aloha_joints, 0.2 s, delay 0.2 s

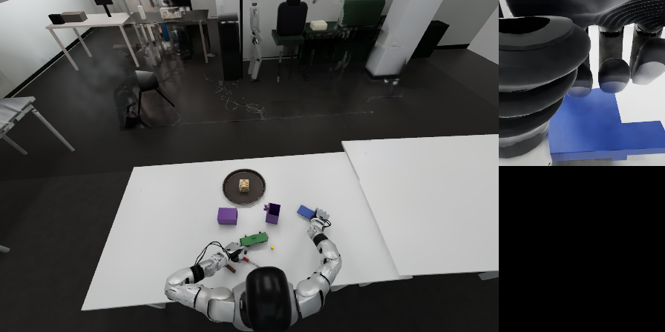R joints -50 -56 73 34 27 41 -13, 398 -321 27, 24 10 -97, -75 65 -12, 51, tips -10 -71 134, -11 -135 132, 4 -79 86, 19 -84 84, 33 -87 74. L joints -35 71 -80 -29 2 15 6, 215 74 31, -23 -41 -88, 87 -49 0, 25, tips -12 77 134, -13 115 134, -1 79 85, 14 83 83, 28 83 77. Camera -73 42 1062, 64 -2 -77, -6 -100 -2
[-0.617, 1.239, -1.390, -0.502, 0.029, 0.268, 0.100, 0.29, -0.012, 0.077, 0.134, -0.013, 0.115, 0.134, -0.001, 0.079, 0.085, 0.014, 0.083, 0.083, 0.028, 0.083, 0.077, -0.864, -0.977, 1.277, 0.585, 0.479, 0.721, -0.234, 0.60, -0.010, -0.071, 0.134, -0.011, -0.135, 0.132, 0.004, -0.079, 0.086, 0.019, -0.084, 0.084, 0.033, -0.087, 0.074]

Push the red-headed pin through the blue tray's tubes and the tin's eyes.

[-0.617, 1.240, -1.390, -0.502, 0.029, 0.268, 0.100, 0.27, -0.012, 0.078, 0.134, -0.013, 0.115, 0.134, -0.001, 0.079, 0.085, 0.014, 0.083, 0.083, 0.028, 0.083, 0.077, -0.873, -0.982, 1.269, 0.582, 0.488, 0.702, -0.240, 0.06, -0.010, -0.071, 0.134, -0.011, -0.135, 0.132, 0.004, -0.079, 0.086, 0.019, -0.084, 0.084, 0.033, -0.087, 0.074]
